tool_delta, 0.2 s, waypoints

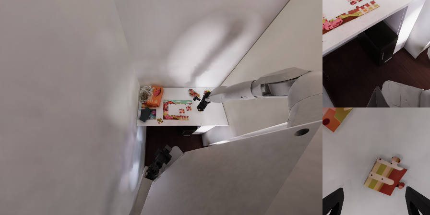R 390 931 446, -1 100 -1, 63 2 78, 68. L 47 801 59, 47 63 62, 79 1 -61, 0. Base. Head -38 65. Camera 983, 0 90 43, 100 0 0

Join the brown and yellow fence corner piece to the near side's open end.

R480502504499499514501 L500500500500500500500 B500500500 E500499
